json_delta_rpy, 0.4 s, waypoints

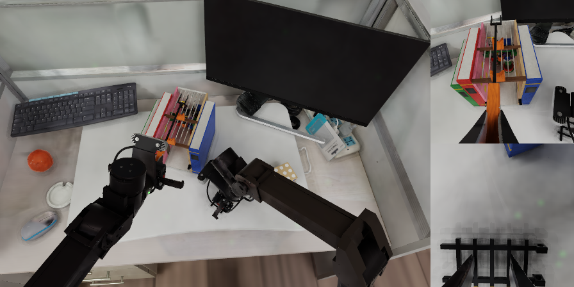R 329 -21 27, 18 22 -96, 77 -64 0, 36. L 362 149 215, 82 -24 -53, -30 -95 -3, 14. Camera 38 24 851, 49 -2 -87, -4 -100 0

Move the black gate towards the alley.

{"right": {"position": {"x": -23.3, "y": 30.4, "z": 7.8}, "rotation": {"roll": -0.1, "pitch": -1.2, "yaw": 27.6}, "grip": 0.29}, "left": {"position": {"x": 24.6, "y": -8.3, "z": -27.8}, "rotation": {"roll": -0.7, "pitch": -1.0, "yaw": -0.3}, "grip": 0.00}}
